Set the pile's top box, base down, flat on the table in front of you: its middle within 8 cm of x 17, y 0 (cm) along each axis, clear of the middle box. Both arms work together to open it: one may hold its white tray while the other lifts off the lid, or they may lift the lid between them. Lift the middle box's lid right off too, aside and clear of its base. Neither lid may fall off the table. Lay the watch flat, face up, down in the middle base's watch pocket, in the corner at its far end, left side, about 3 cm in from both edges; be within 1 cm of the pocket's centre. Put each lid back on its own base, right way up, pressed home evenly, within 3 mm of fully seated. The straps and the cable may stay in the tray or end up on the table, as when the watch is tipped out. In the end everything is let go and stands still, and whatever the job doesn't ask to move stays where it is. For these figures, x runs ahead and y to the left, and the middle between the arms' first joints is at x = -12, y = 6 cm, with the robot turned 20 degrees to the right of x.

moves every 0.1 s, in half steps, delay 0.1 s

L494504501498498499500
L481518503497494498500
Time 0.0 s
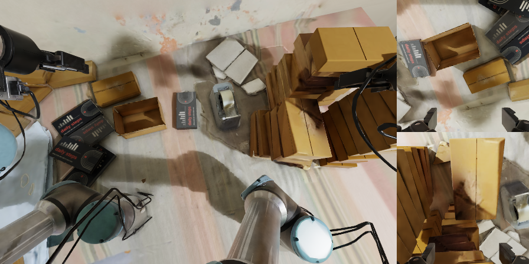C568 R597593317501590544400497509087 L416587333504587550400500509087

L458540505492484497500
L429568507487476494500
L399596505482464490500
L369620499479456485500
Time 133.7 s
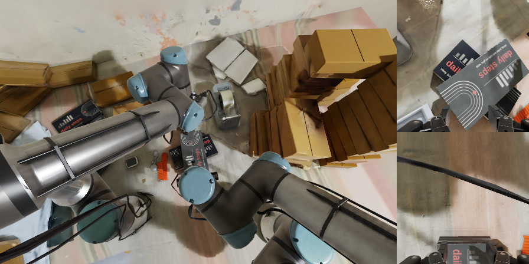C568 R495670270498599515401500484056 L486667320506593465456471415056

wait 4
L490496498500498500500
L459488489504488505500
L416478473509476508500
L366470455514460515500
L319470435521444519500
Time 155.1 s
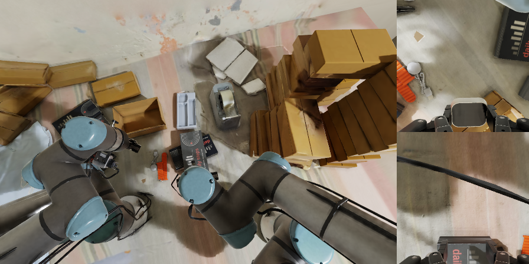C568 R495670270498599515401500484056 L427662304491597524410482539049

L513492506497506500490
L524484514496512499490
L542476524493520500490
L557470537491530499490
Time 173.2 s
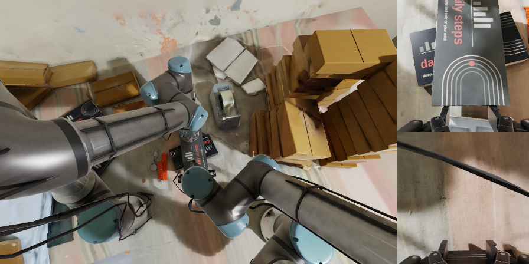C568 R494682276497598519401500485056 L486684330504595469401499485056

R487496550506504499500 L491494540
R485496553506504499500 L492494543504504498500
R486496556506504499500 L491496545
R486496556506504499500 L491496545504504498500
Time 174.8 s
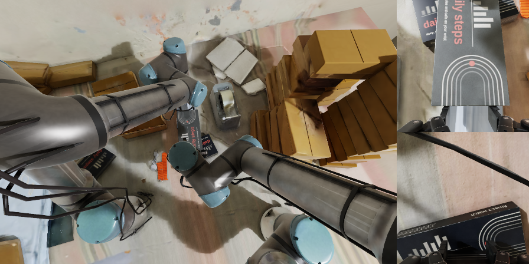C568 R488682297501597525401503490056 L483681352506597475401503490056

R487500554506504499500 L491500545502504497500
R487500554506504499500 L491500545
R486500556506504499500 L491500545504504498500
R486500556506504499500 L491498545
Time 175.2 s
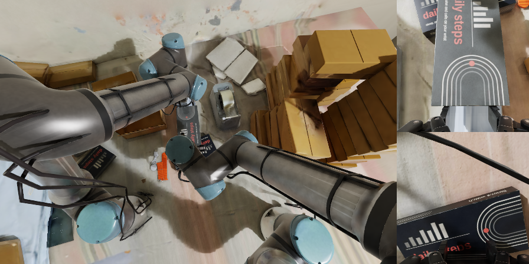C568 R487683303502596527400504491056 L482681358506597476400505491056

R486500556506504499500 L490498546
R487500554506504499500 L491498545503504500500
R487500554506504499500 L491498545
R487498554506504499500 L491498545504504498500
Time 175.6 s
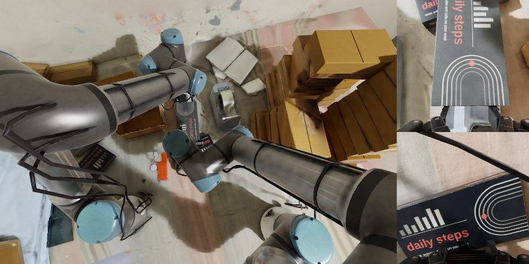C568 R485683309503596528400505493056 L481681364507597478400505493056

R487498554506504499500 L491496545
R487496554504502498500 L491496545
R488496552504502498500 L490496542503502500500
R489496548504502498500 L491496538501502498500
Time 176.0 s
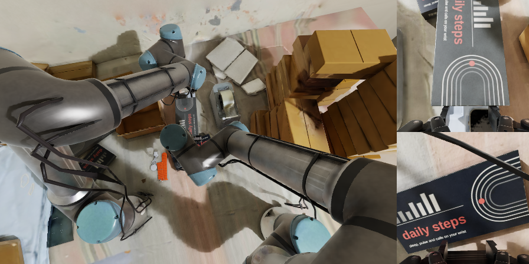C568 R484683315504595530400506494056 L481680370507598479400506494056

R491496545 L493496534501502498500
R491496540504502498500 L493496531
R492496536 L493498527501502498500
R492498533506502499500 L494500523
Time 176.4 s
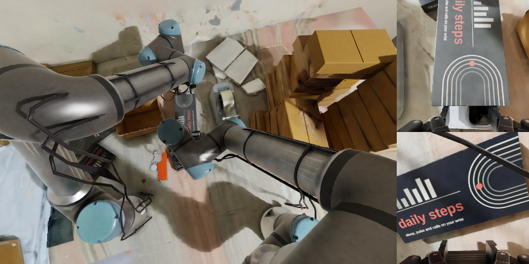C568 R483683319505595531400507495056 L480679374508598480400507495056

R494500530 L494502520
R493500527 L495502518501502498500
R493500527 L495504518
R495500525 L494504515
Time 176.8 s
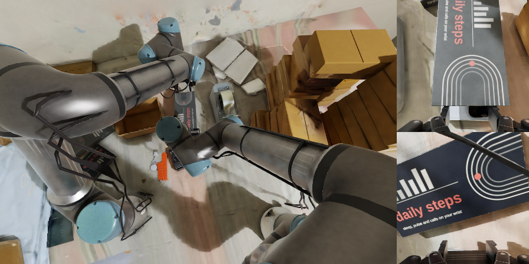C568 R482684322506595532400508495056 L480679377508598481400508496056

R496500524503502500500 L495504514
R494500523 L496504512500502500500
R495500521 L496504512
R496500519 L496504509
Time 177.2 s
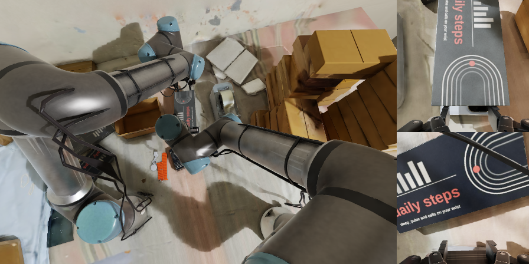C568 R481684324506594532400508496056 L479680379509598482400508496056

R496500517 L497504508
R497500515 L495504507
R497498515 L497504505
R497498515 L497502505500502500500
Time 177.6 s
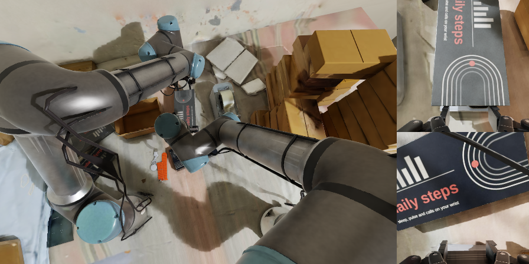C568 R481685326506594532400508496056 L479680381508598482400508497056

R497498515503502500500 L497502505
R497498515 L497502505
R497498515 L497502505
R497498515 L497504505
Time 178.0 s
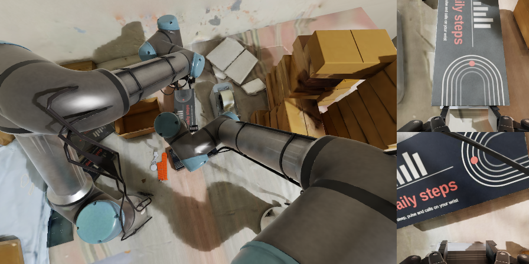C568 R481685327507594533400508497056 L479680382508598482400508497056

R497498515 L495504504
R497498515 L495504504
R498498513 L495504504
R498498513 L496504502
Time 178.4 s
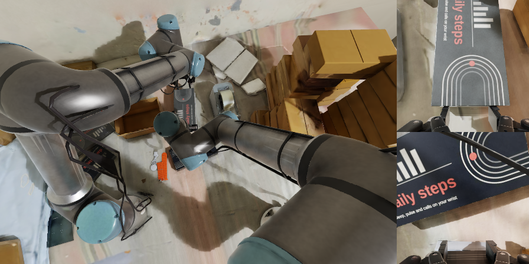C568 R480685328507594533400509497056 L479680383509598482400508497056

R498498510 L496504502
R499498509 L497502500
R499496509 L497502498
R500496507 L497502498
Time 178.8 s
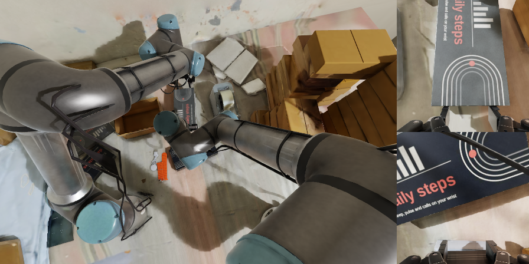C568 R480685328507594533400509497056 L479680383509598482400508497056

R498496506 L497502498
R498496506 L497502498
R498496506 L497502498
R498496506 L497502498
R500504507 L497512498
R499512509 L497520498
R500520510 L497526498
R500524510 L497530498
R504520512 L500526500
R507512515 L503520502
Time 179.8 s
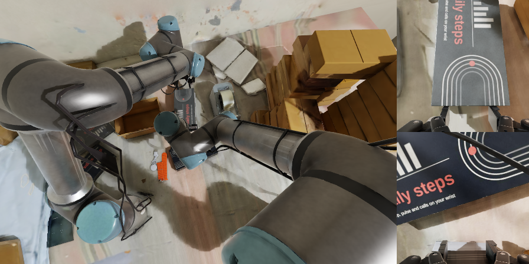C568 R480687329507594533400509497056 L479682384509598482400508497056

R510506517 L507514505
R512500518 L510508507
R510502517499500504500 L508510506498500503500
R508504513500500507500 L506516502495500507500
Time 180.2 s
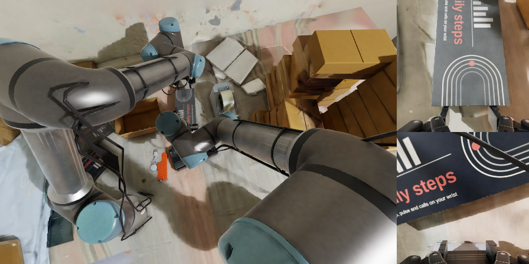C568 R481689330507594533400509497056 L480684385509598482400508497056

R505506511498500510500 L504520501494500508500
R504506508498500510500 L502520497494500508500
R503506507496500509500 L501520496493500510500
R503504507496500509500 L501520496493500510500
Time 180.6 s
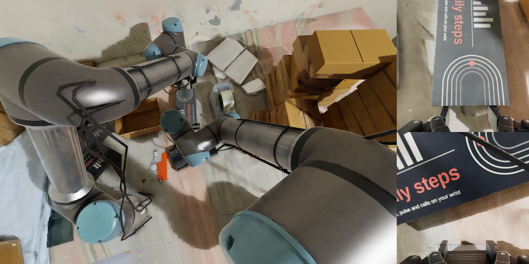C568 R482690331504595531400505497056 L480686386506598481400506497056

R503504507497500508500 L500518497493500510500
R501502508497500508500 L500518497494500508500
R501502508499500509500 L498516496494500508500
R500500507500500507500 L498514496495500507500
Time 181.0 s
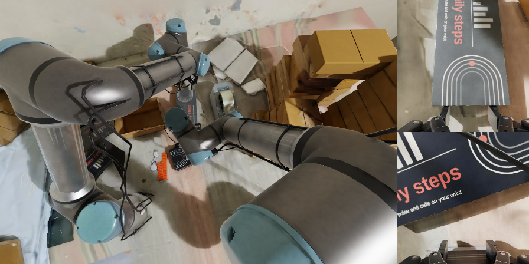C568 R482691331501596529400502496056 L480687386503598479400502497056

R501500506 L499512494497500505500
R501502506 L497512493
R499502504 L497512493
R499504504 L497512493
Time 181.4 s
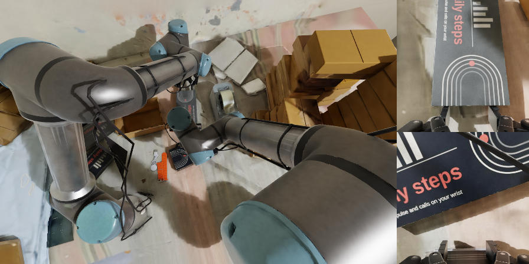C568 R482692331498596529400500496056 L480689386501598478400500497056

R499504504 L497512493
R499506504 L497512493
R499506504 L497512493
R499506504 L497512493
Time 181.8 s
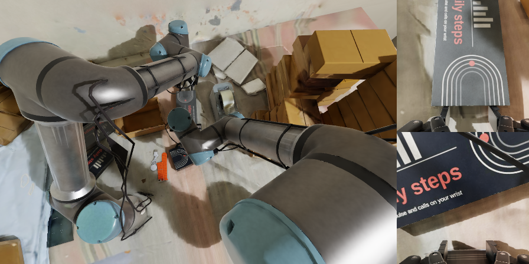C568 R482692331498596529400499496056 L480690386501598478400500497056

R499506504 L497512493
R499506504 L497512493
R499504504 L497512493
R499504504 L497512493
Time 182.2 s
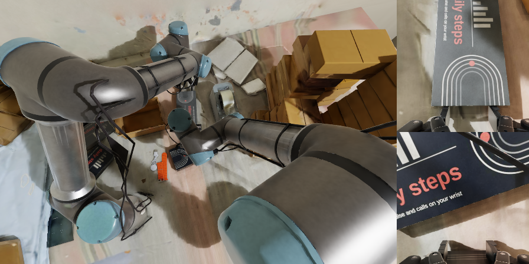C568 R482693331498596529400499496056 L480690386501598478400500497056

R499504504 L497512493
R499502504 L497510493
R499502504 L497508493
R499502504 L497506493
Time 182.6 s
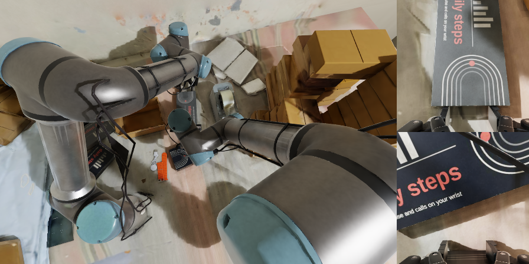C568 R482694331498596529400499496056 L480691386500598478400500497056

R499500504 L497506493
R499500504 L497506493
R499500504 L497506493
R499498504 L497506493
R499498504 L497506493
R501498498 L497504498
R500498493 L497504505
R501478488 L497484508
R500460486 L496464512
R500422486500500500516 L496424512500500500516
R501390488498500499516 L496388512500500500516
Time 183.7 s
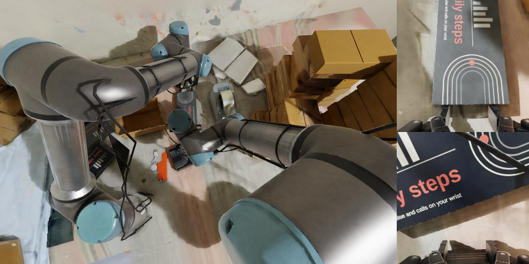C568 R482692330498596529400499497056 L480690387500597477400499497056

R500364490500500500531 L496360509500500500531
R499346494500500500531 L497344508500500500530
R501378496500500500523 L497376505500500500517
R501414496500500500515 L496412502500500500515
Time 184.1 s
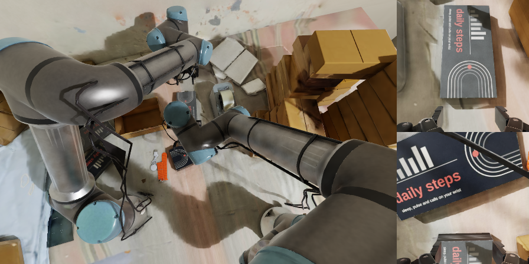C568 R482678329498596529400499497076 L480676388500597477400499497079

R500448497500500500507 L496448502
R498474499 L496472502
R500486500 L496484502
R500492500 L496490502
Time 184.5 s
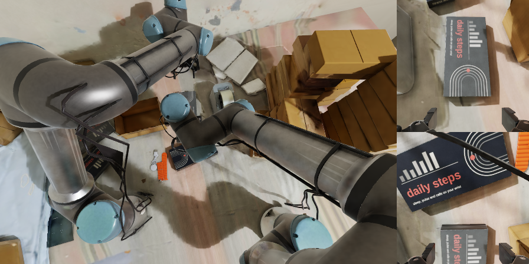C568 R482670329498596529400499497087 L480668388500597477400499497087

R500496500 L497494500
L497496500
hold
hold
